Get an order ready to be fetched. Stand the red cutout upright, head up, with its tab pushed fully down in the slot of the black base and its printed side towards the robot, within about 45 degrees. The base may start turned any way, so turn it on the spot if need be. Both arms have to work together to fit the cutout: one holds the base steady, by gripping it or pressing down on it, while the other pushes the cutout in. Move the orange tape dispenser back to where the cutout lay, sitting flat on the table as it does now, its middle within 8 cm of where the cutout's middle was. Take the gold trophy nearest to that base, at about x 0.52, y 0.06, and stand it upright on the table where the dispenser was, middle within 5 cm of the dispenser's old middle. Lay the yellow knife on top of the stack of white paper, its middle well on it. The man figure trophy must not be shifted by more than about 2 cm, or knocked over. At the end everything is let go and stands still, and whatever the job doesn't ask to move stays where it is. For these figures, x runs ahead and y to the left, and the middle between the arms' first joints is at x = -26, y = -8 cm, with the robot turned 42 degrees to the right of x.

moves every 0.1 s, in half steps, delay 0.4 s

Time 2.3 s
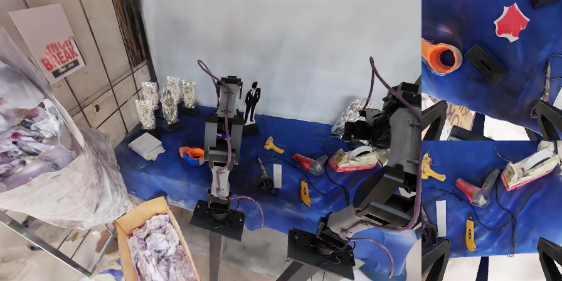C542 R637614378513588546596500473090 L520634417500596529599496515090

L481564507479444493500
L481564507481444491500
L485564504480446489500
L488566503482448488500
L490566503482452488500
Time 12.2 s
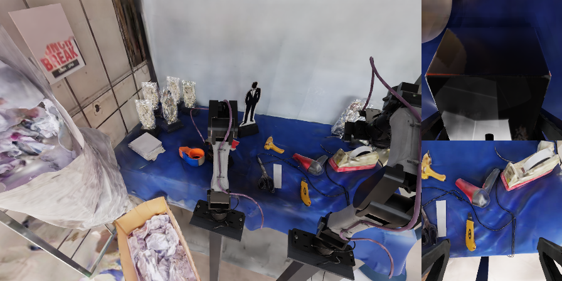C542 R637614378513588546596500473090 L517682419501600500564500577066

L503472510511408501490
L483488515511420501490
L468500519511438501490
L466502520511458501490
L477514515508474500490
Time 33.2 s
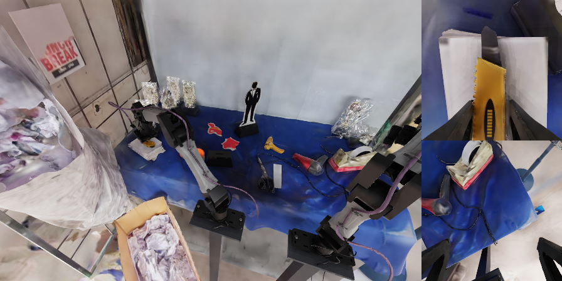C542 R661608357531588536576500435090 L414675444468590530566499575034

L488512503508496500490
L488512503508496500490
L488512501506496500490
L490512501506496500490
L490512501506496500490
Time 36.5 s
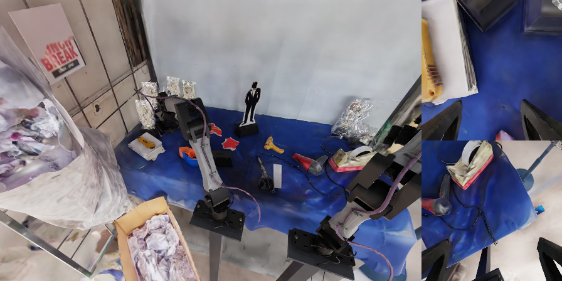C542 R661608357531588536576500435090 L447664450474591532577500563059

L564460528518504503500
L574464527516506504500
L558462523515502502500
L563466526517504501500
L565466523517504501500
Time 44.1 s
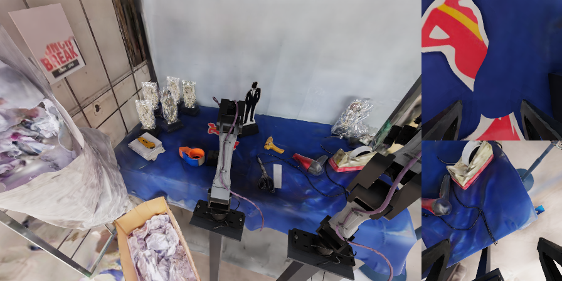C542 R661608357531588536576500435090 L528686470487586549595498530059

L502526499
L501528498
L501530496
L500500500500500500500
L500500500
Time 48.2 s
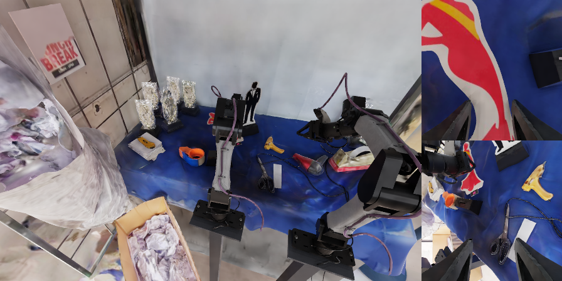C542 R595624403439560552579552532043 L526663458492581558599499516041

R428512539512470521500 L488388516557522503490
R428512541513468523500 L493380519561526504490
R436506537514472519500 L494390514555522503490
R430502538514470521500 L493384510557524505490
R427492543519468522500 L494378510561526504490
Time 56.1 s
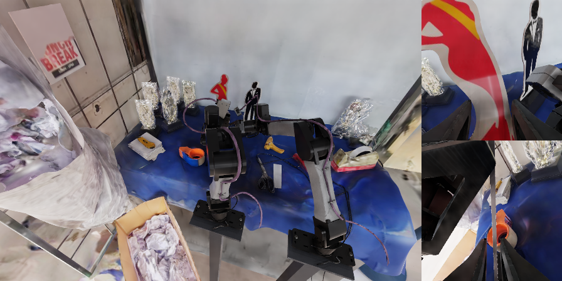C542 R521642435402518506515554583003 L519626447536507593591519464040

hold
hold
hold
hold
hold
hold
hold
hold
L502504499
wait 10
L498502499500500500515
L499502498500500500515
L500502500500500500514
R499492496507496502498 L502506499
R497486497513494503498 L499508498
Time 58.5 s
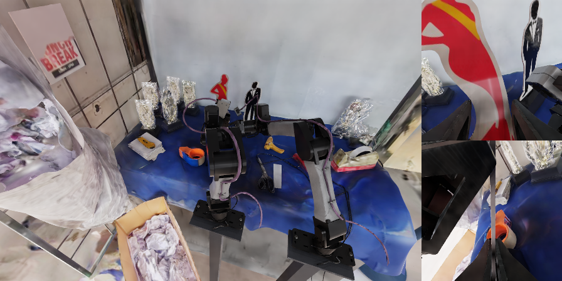C542 R521642435402517506515555582003 L519626447536507593591518464040

R497486497514494504498 L499510498
R497486497514494504498 L499506490
R497486497514494504498 L499500482
R497484497514494504498 L488488466
R497482497516494504498 L476482453
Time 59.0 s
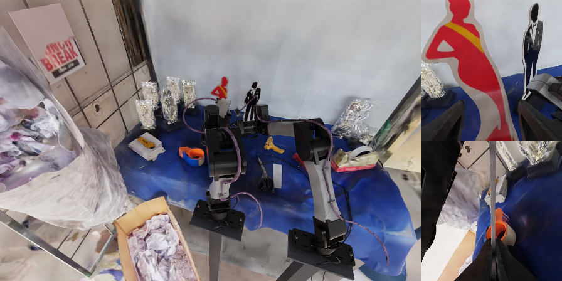C542 R521644436402520508519560578003 L519625447536505593591519464054

R505484495514494504498 L450488454491500498500
R512486492513494503498 L437500462487502497500
R513484494513494503498 L456520477482506497500
R529478492516494504498 L463528488477502494531
R544474486516494504498 L465522493477498492531
R565474480519496503498 L463526494470486488516
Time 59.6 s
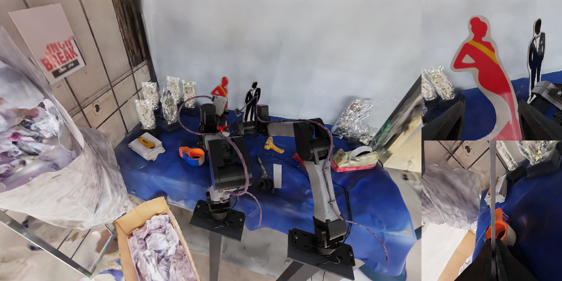C542 R521645435402520508519560578003 L510618441531501595593521470054

R578472480525496501498 L463536494464476483500
R575472477531498500498 L471546492459472480500
R566476475536496496498 L466550491457466479500
R554482470542498494498 L464550489455462480500
R546484472546498493498 L466550489455460481500
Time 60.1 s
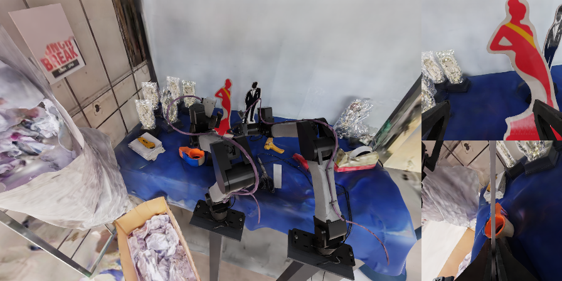C542 R529646433403521510521558579003 L501622439525512596596513474084

R547486474547500491498 L463552488454458484500
R548484485553504489498 L461558486453456486500
R551482490555506489498 L458564485453456488500
R552482492555506489498 L457570481451456489500
R550482494555506489498 L457568479451456489500
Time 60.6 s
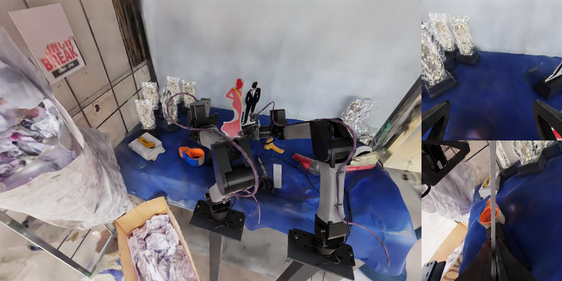C542 R540646427404523516525544586003 L495629438506532594600500494084

R550484492555508489498 L457562479453456488500
R544484494551506490498 L459560478454456486500
R539484497547506491498 L460560476454456484500
R530480504540504493498 L463560473455456481500
R524482504533502493498 L465560470455456481500
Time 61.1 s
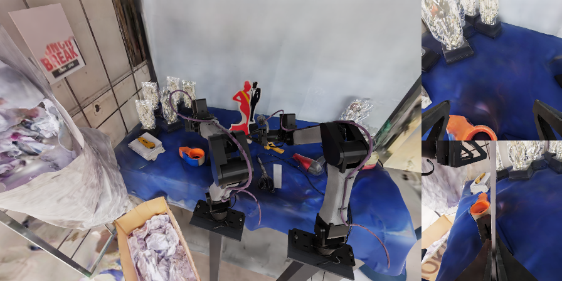C542 R549646422407525526532522592003 L488638437485555582598497520084

R516482506526500495498 L466560468457456479500
R510484506520498496498 L465560466456454477500
R507486504516498498498 L465558466458454475500
R507488504512498499498 L464556462459454472500
R507488504512500499498 L463558458459454472500
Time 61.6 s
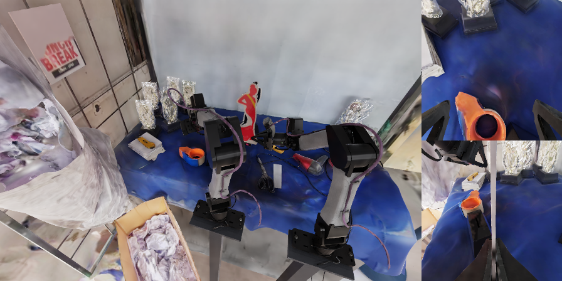C542 R553645421409525533536506593003 L481647436473574562590496544084

R507488504512500499498 L469562457459456474500
R507488504512500499498 L482548459467468480500
R507488504510498499498 L493546460475478484500
R507488504510498499498 L498540463480484489500
R507488504510498499498 L496540470483486490500
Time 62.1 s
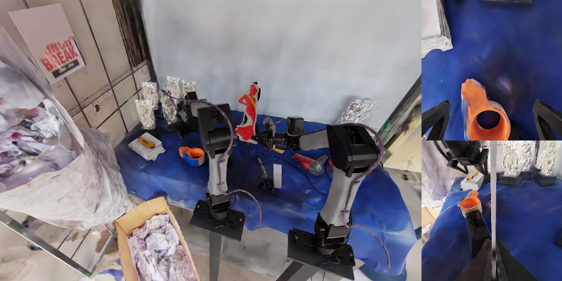C542 R553645421409525534536504593003 L474656435472587540575494566084

R507488504510498499498 L496544470483488490500
R507488504510498499498 L498540471483490492500
R507488504510498499498 L499536473486492494500
R505488503510498499498 L503536474486494494500
R502488501509498502498 L503540472486494494500
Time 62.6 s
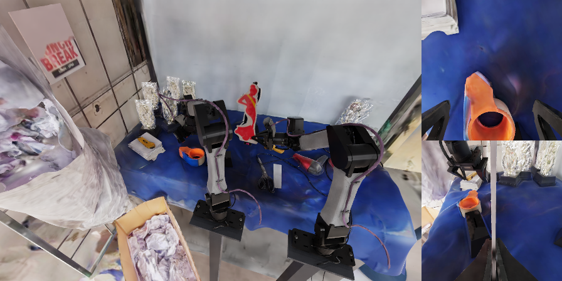C542 R554645421409525534536503593003 L473662434474591531569495573084

R498488501507498502498 L503542472486496494500
R498490499 L503536472486496494500
R498492499 L503530472488496495500
R499494496 L503524474488496495500
R499494496 L503522472488496495500
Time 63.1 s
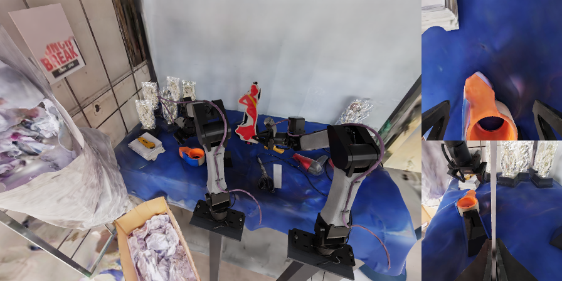C542 R555645421410524535536500593003 L473665433474592530567495574084

R499496496 L503520472488496495500
R499496496 L503520472488496495500
R499496496 L504520472486496494500
R499496496 L504518472486496494500
R499496496 L504518472486496494500
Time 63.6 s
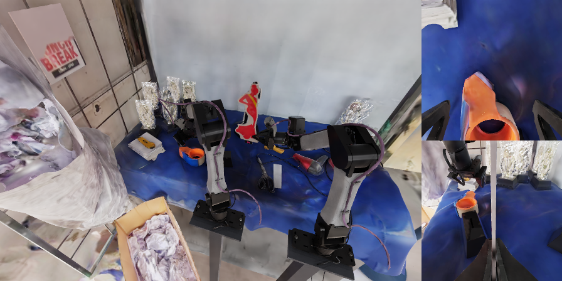C542 R555644422410524535536499593003 L472666434474592530567495574084

R499496496 L504518472486496494500
R499498496 L504518472486496494500
L503516474488496495500
L503510481491498496500
L503506489
L502504491
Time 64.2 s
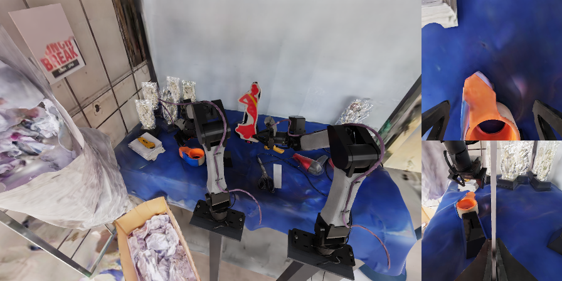C542 R555644422409523535536498593003 L473667432474593528567496574084

L502504493
L502502493
L502504493
L503502495
L503502495
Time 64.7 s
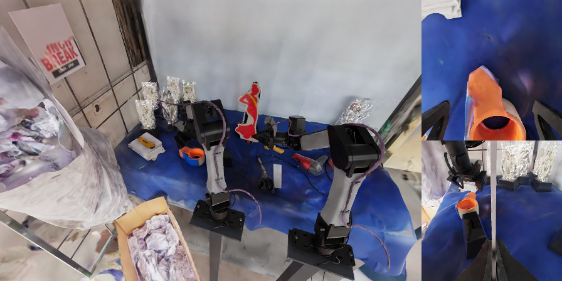C542 R554644421409523535535498594003 L473668431475594525566498575084

L501502496
L501502496
L501502496
L501502496
L501502496
L501502496
L496510493
L490518493
L487538491500498500500
L490554493
L495546495
L497538505
L497530511
L498532509
L500532506
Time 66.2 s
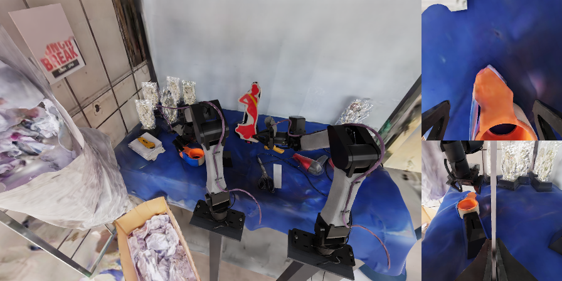C542 R554644421409523535535498594003 L471675428476595521564499577084

L502526506
L500520506
L501520504
L501520502
L502514501500504500460
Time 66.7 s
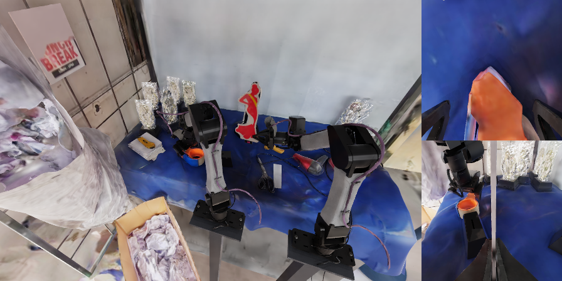C542 R554644421409523535535498594003 L471680428475594523564498577084

L501510502500504500460
L501506502500504500460
L502506499500504500460
L502506499500504500460
L502506499500504500460
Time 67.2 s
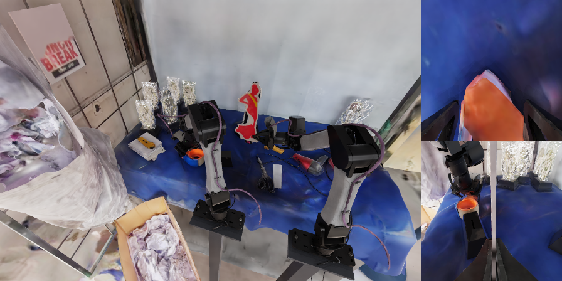C542 R554644421409523535535498594003 L471682429475594524564498577055

L502500499
L502496499
L502496499
L502496499
L502496499
L502496499
L502496499
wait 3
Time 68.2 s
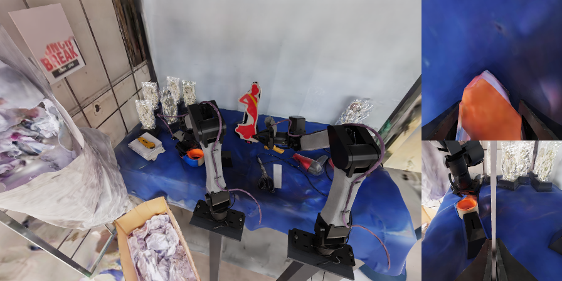C542 R554644421409523535535498594003 L471682429475594524564498577055

hold
hold
hold
hold
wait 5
L499498504
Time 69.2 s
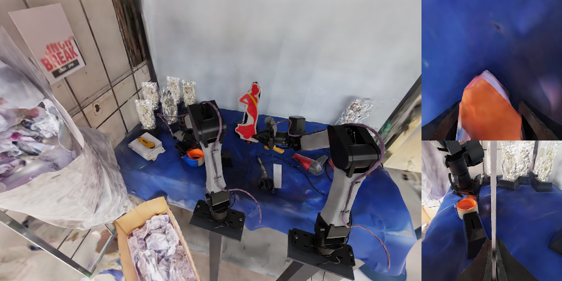C542 R554644421409523535535498594003 L471682429476594524565498576055

L499498504
L486480516
L475460530502498501490
L469426538
L468404542505500505490
L495412541502504501490
L520424540498508499490
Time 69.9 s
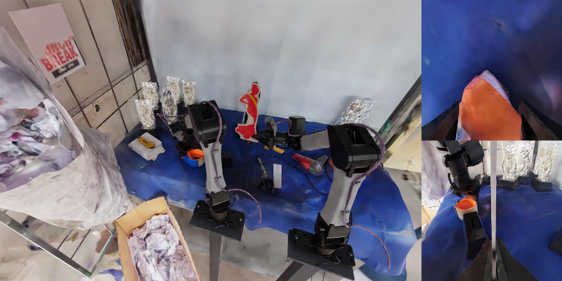C542 R554644421409523535535498594003 L470681429476594523565498576055

L545448550496510499490
L561468562496512499490
L567494562493512498490
L563512561491510498490
L557512561494508500490
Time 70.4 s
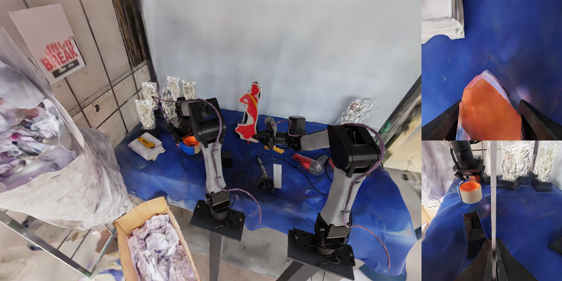C542 R554644421409523535535498594003 L468662438475593528566496575055

L556508567496508501490
L557510571499508502490
L557516571497508503490
L556522567497508503490
L556528567497506503490
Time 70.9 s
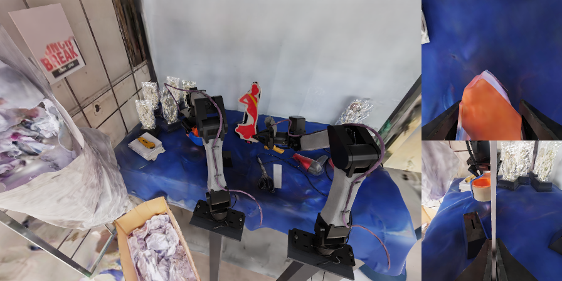C542 R554644421409523535535498594003 L482660450480594529574496567055

L556532567497506503490
L559534569497506505490
L538530547497504505490
L539536543497502505490
L542540546497502503490
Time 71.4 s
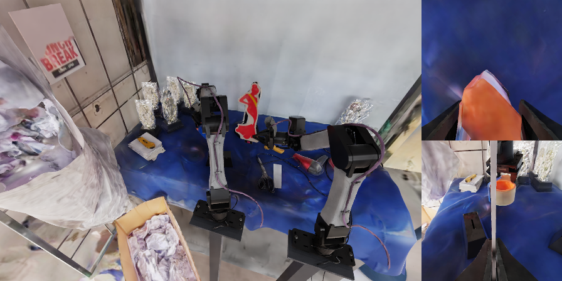C542 R554644421409523535535498594003 L494661464483594531580495560055

L545544556499504504490
L547566547
L548584530495500504490
L531572522
L524570518501492504490
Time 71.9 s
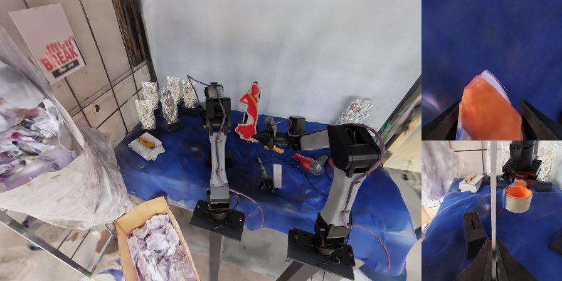C542 R554644421409523535535498594003 L503665474484594532583495555055

L521562515505490505490
L520562513505490505490
L518548512504492505490
L511542518505494505490
L502548516504494505490
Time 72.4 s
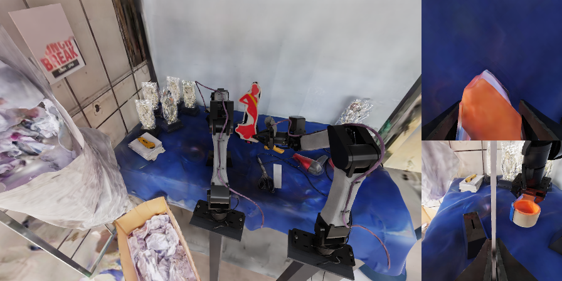C542 R554644421409523535535498594003 L511676475485595528584497555055

L498556509502494506490
L498552507499496504490
L498550507
L499546511
L498532509
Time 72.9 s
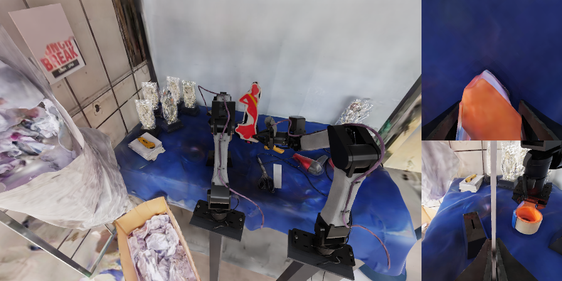C542 R554644421409523535535498594003 L513680475484594529583496556055

L499520504
L499522504497496505490
L499522504497496505490
L499522504
L499522504
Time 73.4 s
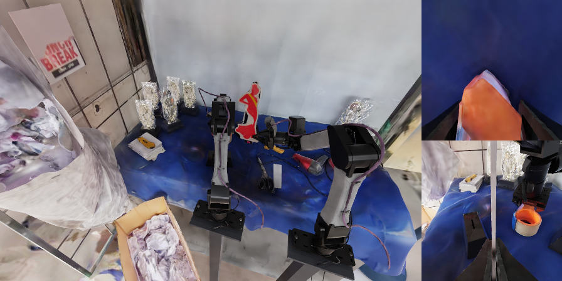C542 R554644421409523535535498594003 L513682475484594530582496556055

L500522506
L499522504
L499520504
L501520504
L501520504
